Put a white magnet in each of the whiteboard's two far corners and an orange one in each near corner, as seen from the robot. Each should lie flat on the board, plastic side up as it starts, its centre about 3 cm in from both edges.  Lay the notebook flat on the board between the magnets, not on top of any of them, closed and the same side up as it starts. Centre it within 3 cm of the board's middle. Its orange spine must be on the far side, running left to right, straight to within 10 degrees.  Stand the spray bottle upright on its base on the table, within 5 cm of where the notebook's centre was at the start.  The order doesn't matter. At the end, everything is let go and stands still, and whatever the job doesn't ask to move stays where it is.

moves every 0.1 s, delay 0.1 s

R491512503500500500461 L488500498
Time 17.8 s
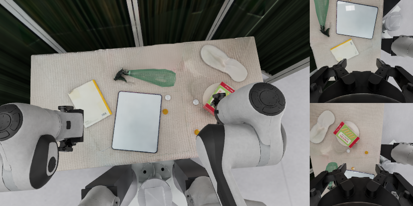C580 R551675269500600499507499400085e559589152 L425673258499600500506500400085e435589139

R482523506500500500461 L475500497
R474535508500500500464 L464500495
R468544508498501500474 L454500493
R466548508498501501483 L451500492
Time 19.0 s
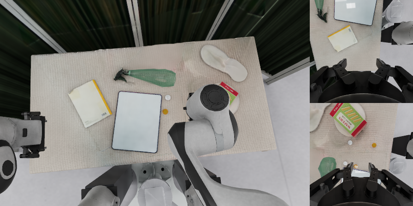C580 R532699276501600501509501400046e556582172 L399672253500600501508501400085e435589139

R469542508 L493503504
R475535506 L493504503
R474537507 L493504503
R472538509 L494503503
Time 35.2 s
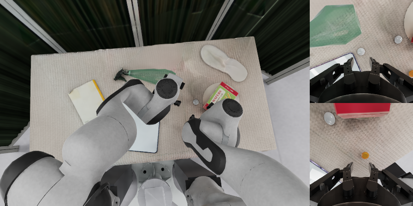C580 R545732258485597481574498433046e555581196 L510734297507599508589498455046e449599223

R512513495 L501509515
R511513496 L501509515
R510512496502498501500 L501509515
R508510496 L499506514
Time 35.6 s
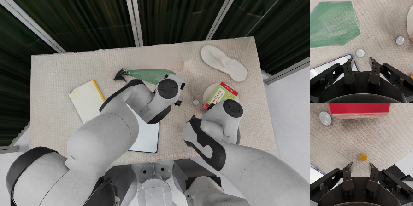C580 R547735258485597480575498434046e555582199 L511737298507599508589498455046e450600225

R507507496 L498504514
R506505497 L498501514
R505504497 L497500514503500501500
R505504497 L497499513503500501500
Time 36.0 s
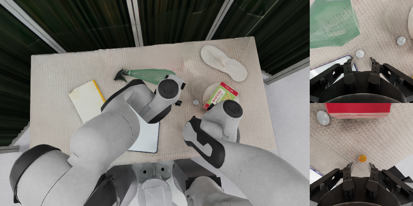C580 R548736258486597480576498435046e555582201 L512738298507599508589498455046e451601226

R505504497 L497500512
R504503497 L498500510
R502502497 L499501507
R500501498 L500501504
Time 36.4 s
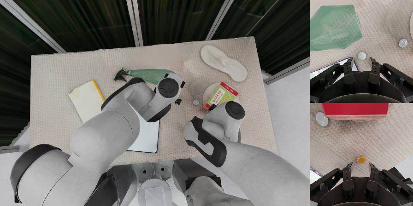C580 R549737257485597481576500435046e555582201 L511738301506599510589500455046e451602226

hold
R498500500
hold
hold
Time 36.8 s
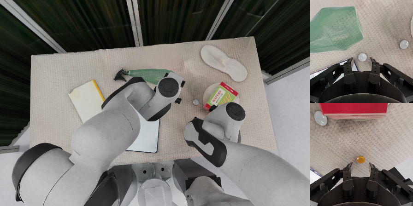C580 R549737257484597482576500435046e555582201 L511739301506599511589500455046e452602227

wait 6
R500504500 L500503500
R500508500 L501507501
R500511500 L502510501
R500513499 L504512501
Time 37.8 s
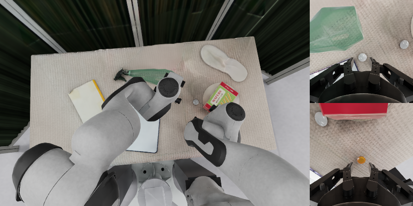C580 R549738257484597482576500434046e555582202 L511739301506599511589500455046e452603227

R500514499 L505513502
R499511500 L504510502
R499511501 L503510502
R498510502 L502510502
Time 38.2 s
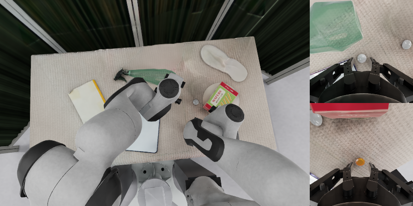C580 R550741256484597482575500434046e555583205 L512742301506599511589500455046e453604228

R498508503 L502507502
R497506503 L502505502
R497504504 L502503502
R497502505 L502502502
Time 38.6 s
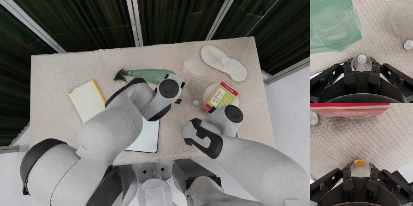C580 R550742256484597482575500434046e555583208 L512743301506599511589500455046e453605229

R497502505 L501502501
R497502505 L501502501
R497502504 L501502501
R497502502 L501502501
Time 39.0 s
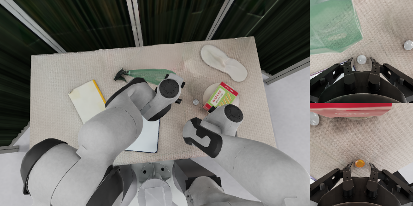C580 R550743257484597482576500435046e554584208 L512743302506599511589500455046e453605229

R498501501 L501502501
L501502500
L500502500
L500502500
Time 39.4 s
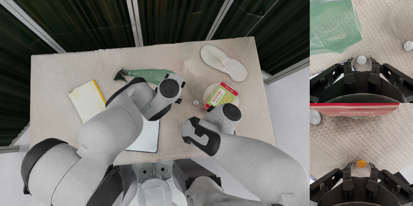C580 R549743257485597482576500435046e554584210 L512743302506599511589500455046e453605229

L500502500
L500502500
L500502500
L500502500
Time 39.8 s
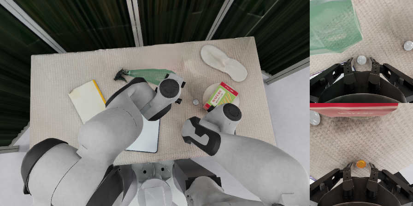C580 R549743257484597482576500435046e554584210 L512743302506599511589500455046e454605230

L500502500
L501503499
L501505499
L501505499
L502504499
L502503499
L503502498
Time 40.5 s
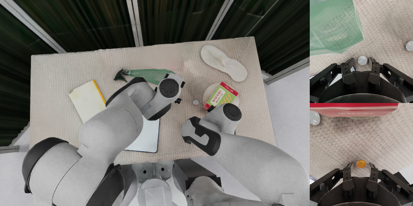C580 R549743257484597482576500435046e554584210 L512744302505599511589500455046e454606230

L503501498
L503501498
L503501498
L503501498
L503501498
L503501498
L503501498
L503501498
L503501498
L503501498
L503501498
R501500498499500500460 L503501498500500499460
R501500498499500500460 L503501498500500499460
R500500498499500500460 L502501498500500499460
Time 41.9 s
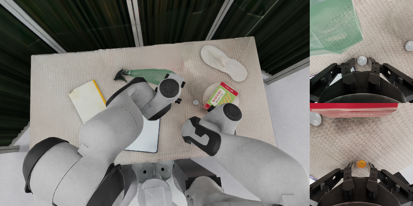C580 R549743257484597482576500435039e554584209 L513744302506599511589500455039e454606230

R500500498499500500466 L497501500500499500466
R500500498499500500473 L494503500499499500472
R500500499500500500473 L493503499499499500473
R500500500500500500473 L493503499499499500473
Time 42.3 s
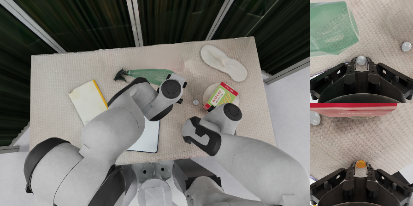C580 R549743257484597481576500435027e554584209 L514744302506599512589500454027e454606230

L493503499499499500473
L493503499
L493503499
L493503499
L493503499
R499485500 L492489499
R498471500 L491475499
R487464503500499500490 L480468499
R475461506501498500490 L469462498
R471467506502498499490 L465461494
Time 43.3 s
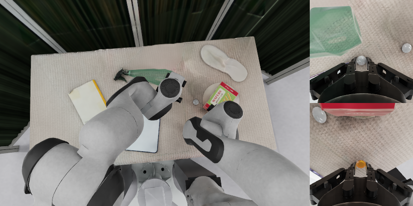C580 R547737257484597480577499436027e555582203 L513742304507599513590500456027e453605229

R462478505502496499490 L457466489
R456488503501495499490 L452472486497501501490
R455496502500495499490 L451477484497502501490
R451499500499496499490 L449480483497502501490
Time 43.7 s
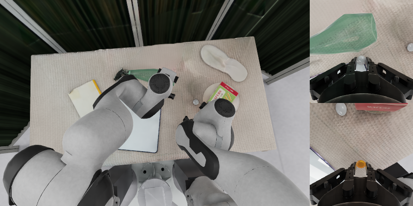C580 R535730258486597481581500441027e554581194 L501736306506599513590500457027e447600226

R449500500499496500490 L449482483498502500490
R449500500499497501490 L451483484
R448501496499497501490 L452484485
R448502492499497501490 L452484486
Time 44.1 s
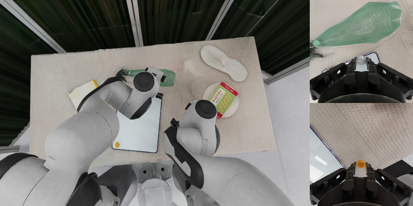C580 R524729256488597480584499445027e552581193 L489735306505599512590500457027e443598224

R450504490499497501490 L454485486
R450504486499496501490 L453486486
R451504483499496501490 L453486486
R453504482499497501490 L455487486
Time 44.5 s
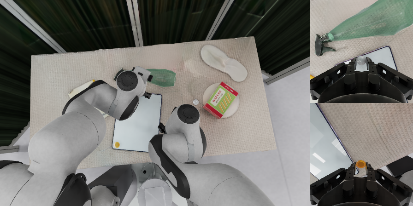C580 R511728251489597479587499451027e550581192 L475735306505599511590500457027e438596222

R454507478499497501490 L456490486
R456510477499497501490 L458492486
R459512477 L462494486
R469511485500499501490 L472493486
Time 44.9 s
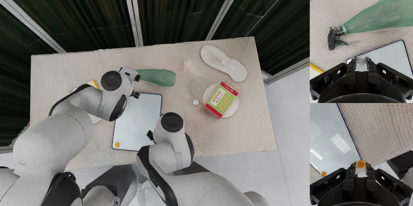C580 R500729243491597478590499456027e548581191 L463736306505599511590500457027e434595221

R477517492 L481498487
R483522498 L488502487
R486525500 L491506488
R487526499 L491508490
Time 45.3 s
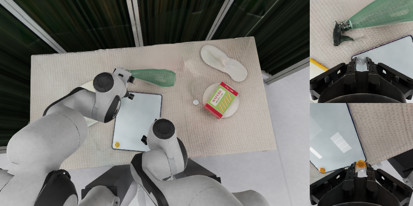C580 R496731239491597478591499458027e545582193 L457738305506599511590500457027e432595221

R487524499 L491508491
R486521500 L491507492
R486518501 L492505493
R486516503 L493504493
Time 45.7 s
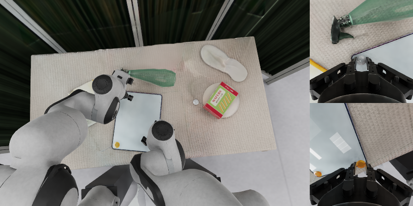C580 R495736238492597478590498456027e542583198 L456741304506599511590499457027e432596223

R487516503 L495504494
R488516503 L496503494
R489513503 L496503494
R489511503 L496503494
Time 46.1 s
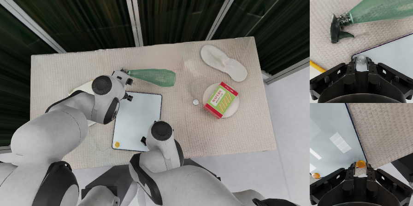C580 R495739238491597478590498456027e540583201 L455742304507599511590499457027e431597224

R489508504 L496503493
R489507504 L496503493
R489507504 L496503493
R489507503 L496503493
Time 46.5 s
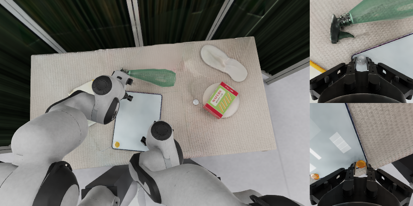C580 R494740238491597478590498456027e539584203 L455742304506599511590499457027e432597224

R491506502 L496503493
R494505501 L496503493
R497503501 L496503493
L496503493
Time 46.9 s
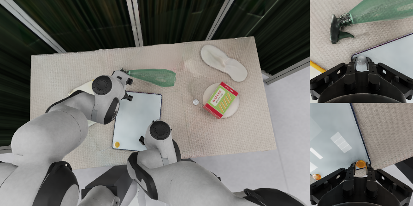C580 R492741238490597478590499456027e538585205 L455742304506599512590499457027e432597224

L496503493
L496503493
L496503493
R500499501500499500519 L496503493499502501519
R500499501500499500519 L496503493499502501519
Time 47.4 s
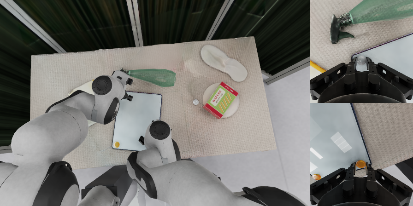C580 R492741238490597478590499456027e538585205 L455742304506599512590499457027e432597224

R500499501500500500519 L496503493499502501519
R501500500500500500512 L496501494500502501513
L497499494
L498499494
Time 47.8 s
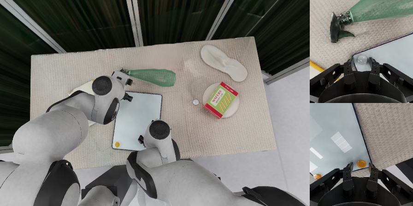C580 R492741239490597478590500456047e538585205 L455743304506599511590499457046e432597225

L498499494
L498499494
L498499494
L497499494
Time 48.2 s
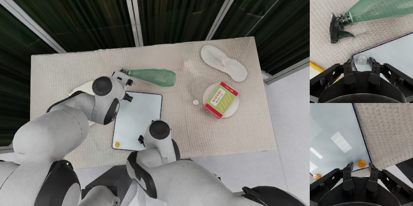C580 R492741239490597478590500456046e538585205 L455744304506599512590500456046e432597225

L497499494
L497499495
R500484500 L497483496498501500500
R499469501 L496468498
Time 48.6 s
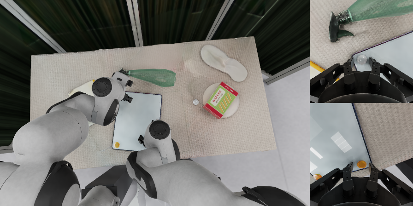C580 R492741239490597478590500457046e538584204 L455743303506599512589500455046e432596223

R488462507502503500510 L484461502497504499510
R477458514504507499510 L474456508497507498510
R473462516505508499507 L468459510497508498507
R466473516505510498500 L463470513496510497500
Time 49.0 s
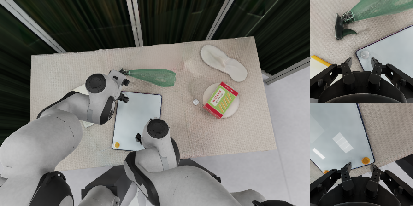C580 R486733242487597481588502453057e541583199 L448735302506600508586499449057e429593219

R462484517505511498500 L462479515495512497500
R460491517505511497500 L463486517494513496500
R457496520505512498500 L463489520494513495500
R454500522505512498500 L464490522494513495500
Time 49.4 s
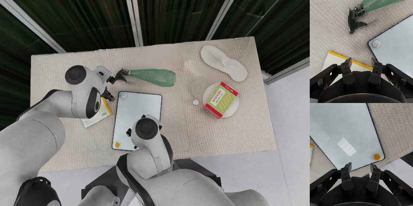C580 R478728246486598487584504445056e540583198 L435732303506600502579496439057e425592216

R453503522505512498500 L465493524494513494500
R451504523505512499500 L465494526494513494500
R450504523505513499500 L464496526494514494500
R451503524505513499500 L463496527495513494500
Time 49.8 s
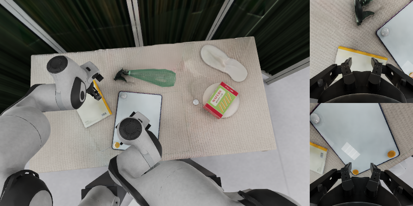C580 R465728252486599494577507437056e536585204 L421730305507600494569491428057e420593217

R451503525505513499500 L460496527495514495500
R451502526506513499500 L457497527494514495500
R452502526506513499500 L456497527494514496500
R451502527506513499500 L464507525495511497500
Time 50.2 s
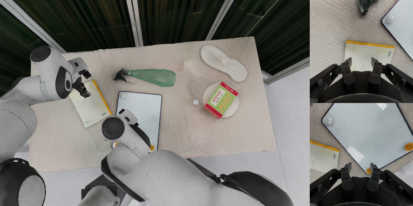C580 R452728258486599501569510428056e530589211 L409730308510599487557484420057e415597221

R450502527507513499500 L472517524497509497500
R451501527507513499500 L480524521497507497500
R451502527507513499500 L489519518498504498500
R454502526506512498500 L494509517
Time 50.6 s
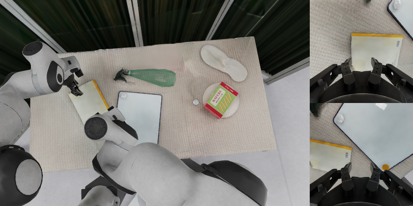C580 R439728264486599508560515421056e523593215 L400735310510598482549479415057e410602226

R459501525506511498500 L497500516
R465501522505509498500 L497494516
R474505519504507498500 L497492515
R481509515504506497500 L498492514
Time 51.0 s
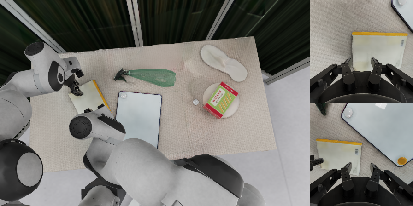C580 R427730270487598513552518417056e515598217 L399738311510598481548479415057e409605229

R486511512503505497500 L499494512
R489510510503504498500 L500497508
R490508509503503498500 L502500505
R490505509503503498500 L502501501
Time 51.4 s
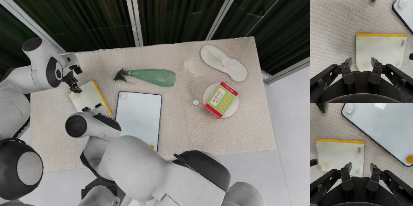C580 R425733271488598514550518415056e511601218 L399736314510598481548479415057e409605229

R490504509504503499500 L501501500
R489504508504503499500
R490502507504503499500
R491500507503502500500
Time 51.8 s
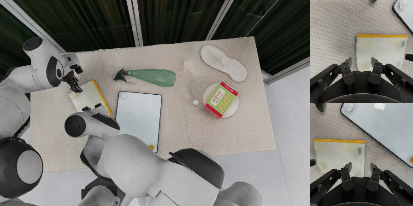C580 R424736272489598515549518415056e509603219 L399737314511598481548478415057e408606230

R492498507503502500500
R493496507503502500500
R494495506503502500500
R494495506503502500500
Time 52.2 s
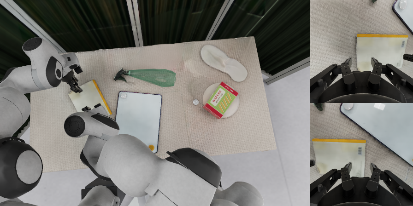C580 R424737272490598516549519415056e508604219 L399737314511598481548478415057e408606230

R495496504
R496498503
hold
hold
